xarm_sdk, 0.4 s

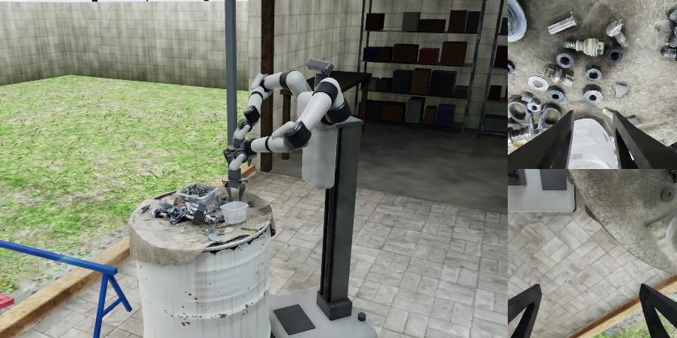R 308 -170 124, 0 1 -100, 100 3 0, 89. L 399 65 55, 4 23 -97, -98 19 0, 35. Camera 896 1711 823, -31 -89 -34, -94 33 0
right.set_servo_cartesian([307.9, -169.7, 124.2, 179.8, -0.6, 91.6])
right.set_gripper_position(844)
left.set_servo_cartesian([399.1, 64.6, 55.1, 179.8, 13.7, -101.2])
left.set_gripper_position(330)

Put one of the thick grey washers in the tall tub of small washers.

left.set_servo_cartesian([400.5, 67.5, 44.1, 180.2, 14.0, -101.1])
left.set_gripper_position(337)
